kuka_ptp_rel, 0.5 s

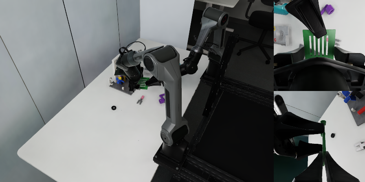R joints 70 109 -35 39 -50 54, 248 44 155, 72 57 -39, -6 -50 -86, 4. L joints -22 106 -65 -38 50 -14, 293 61 157, -5 -49 -87, -25 85 -47, 65. Camera -106 758 851, 37 -63 -69, -86 -51 0

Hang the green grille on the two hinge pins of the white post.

R: PTP_REL {A1 0.08, A2 0.03, A3 -0.09, A4 0.25, A5 0.06, A6 -0.09}
R: GRIP(0.0)
L: PTP_REL {A1 0.06, A2 -0.22, A3 0.23, A4 0.01, A5 -0.46, A6 -0.33}
L: GRIP(76.8)
